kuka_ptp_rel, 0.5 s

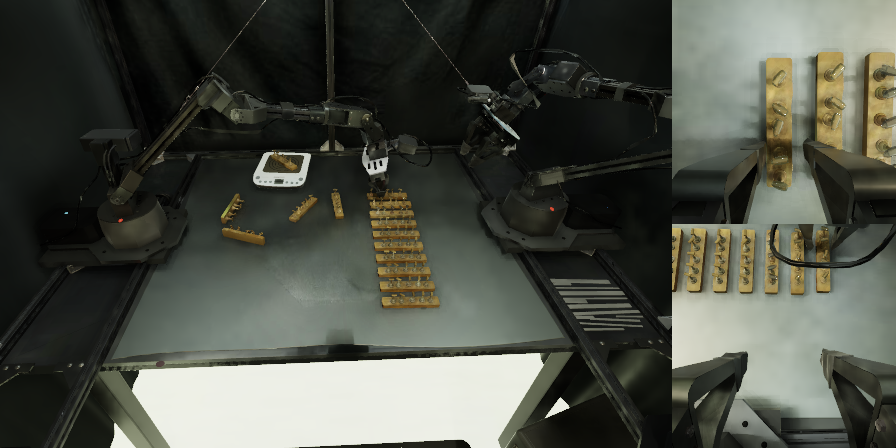R joints -73 -52 60 33 73 -79, 95 -322 161, 1 57 -82, 100 -1 1, 54. L joints 16 50 -38 -6 63 22, 160 -127 25, -1 -30 -95, -100 3 0, 28. Camera -696 24 588, 79 -3 -62, -4 -100 -1

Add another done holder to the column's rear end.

L: PTP_REL {A1 -2.24, A2 -16.09, A3 25.45, A4 6.26, A5 -11.71, A6 -19.57}
L: GRIP(27.3)
